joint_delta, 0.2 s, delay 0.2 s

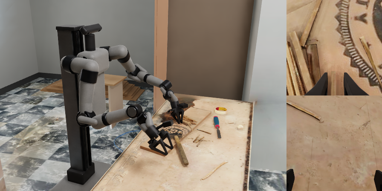R joints 3 17 4 -122 3 64 -3, 597 -286 130, 76 -13 -63, 0 -98 20, 89. L joints -6 52 -18 -112 24 50 -25, 519 232 33, 41 -33 -85, -62 -78 0, 17. Torso joints 468. Base. Camera 929 -1435 835, -35 87 -34, 93 37 0

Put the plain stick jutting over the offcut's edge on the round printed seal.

L500500500500500500500483 B500500500
